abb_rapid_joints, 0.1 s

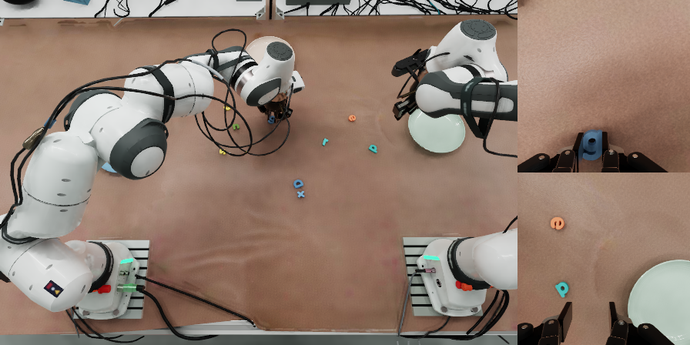R joints 13 -4 2 -144 -1 140 -9, 442 -404 154, 0 1 -100, 41 -91 -1, 44. L joints -36 53 -13 -77 13 127 -28, 510 5 14, 0 1 -100, -42 -91 -1, 23. Camera -36 52 1027, 32 1 -95, -1 -100 -1
T_ROB_R: MoveAbsJ [13.4,-4.1,1.6,-143.5,-0.6,140.2,-9.0], vmax, fine, tool0;
T_ROB_R: g_MoveTo 43.9;
T_ROB_L: MoveAbsJ [-35.7,53.3,-12.6,-77.2,12.5,127.4,-27.6], vmax, fine, tool0;
T_ROB_L: g_MoveTo 22.8;

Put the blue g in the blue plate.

T_ROB_R: g_MoveTo 43.8;
T_ROB_L: MoveAbsJ [-35.2,51.1,-13.2,-78.0,12.2,126.1,-27.2], vmax, fine, tool0;
T_ROB_L: g_MoveTo 0.1;
